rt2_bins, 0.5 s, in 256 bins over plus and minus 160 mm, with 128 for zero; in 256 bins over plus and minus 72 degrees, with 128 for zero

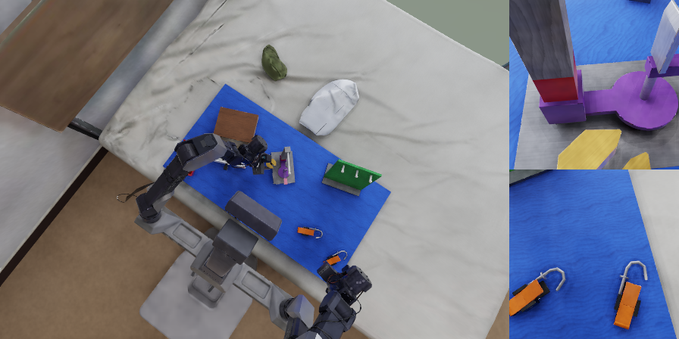R 180 -358 245, 28 -2 -96, -20 -98 -3, 58. L 408 55 81, 32 -50 -81, -84 -54 0, 44. Camera 208 -14 1204, 13 9 -99, 55 -83 -1

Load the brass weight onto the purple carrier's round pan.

0 150 92 51 140 180 110 101 136 125 127 128 128 127 255
